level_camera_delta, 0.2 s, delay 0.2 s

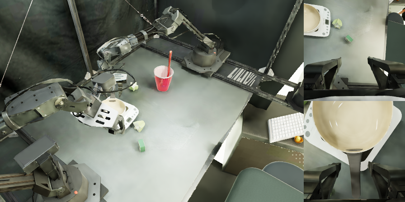R -182 692 704, 2 99 -15, -100 2 -1, 53. L -116 510 381, 41 86 29, 84 -24 -48, 54. Camera 751, 0 72 69, 100 0 0

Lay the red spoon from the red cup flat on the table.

R539426521516501505488 L500500500500500500500
